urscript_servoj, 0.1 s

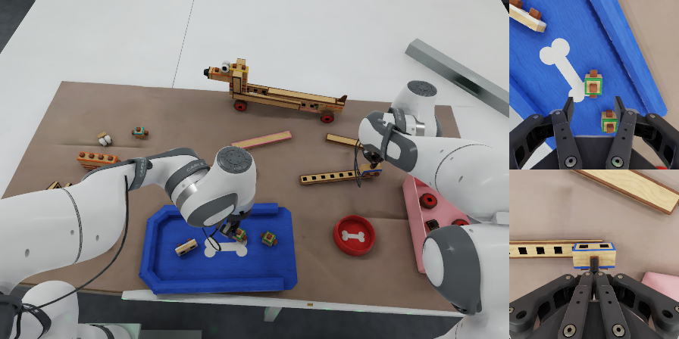R joints 31 14 -31 -116 9 128 -13, 585 -379 77, 1 0 -100, 18 -98 0, 0. L joints -79 -7 28 -134 4 128 -115, 334 48 102, 0 0 -100, 90 -43 0, 58. Camera 0 -1 975, 51 1 -86, 6 -100 2
servoj([0.5364, 0.2443, -0.5415, -2.0295, 0.1571, 2.2286, -0.2346]) # right
rq_move(255) # right
servoj([-1.3766, -0.1168, 0.4826, -2.3385, 0.0733, 2.2324, -2.0148]) # left
rq_move(88) # left

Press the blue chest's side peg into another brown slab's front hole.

servoj([0.5284, 0.2537, -0.5428, -2.0216, 0.1602, 2.2259, -0.2450]) # right
rq_move(253) # right
rq_move(87) # left
